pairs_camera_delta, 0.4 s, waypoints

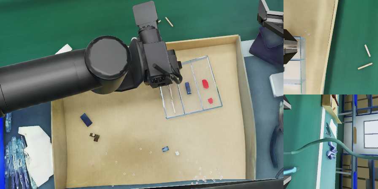R 301 -224 730, -19 -87 45, 95 -28 -13, 107. L 56 -42 840, 17 15 97, 96 -24 -14, 8. Camera 854, -18 -15 -97

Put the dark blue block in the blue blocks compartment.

L: position x=-49 y=+23 z=-18 rotation rx=-1.0 ry=-0.5 rz=-6.5 grip=+7
